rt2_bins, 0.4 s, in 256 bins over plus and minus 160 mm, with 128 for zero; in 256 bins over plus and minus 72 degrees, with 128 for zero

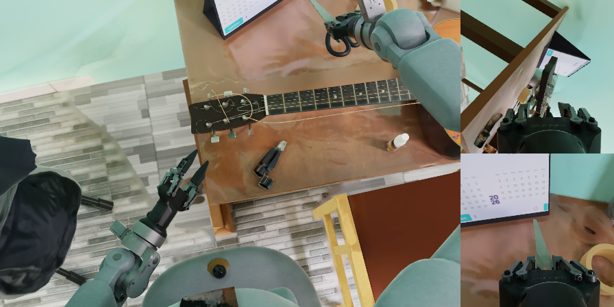R 622 -389 71, 54 13 -83, 25 -97 0, 29. L 364 -19 78, 70 -71 -5, 41 34 85, 50. Camera 133 -38 1245, 19 -4 -98, -21 -98 0

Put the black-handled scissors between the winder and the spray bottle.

0 111 130 144 129 128 136 255 128 128 128 128 128 128 127
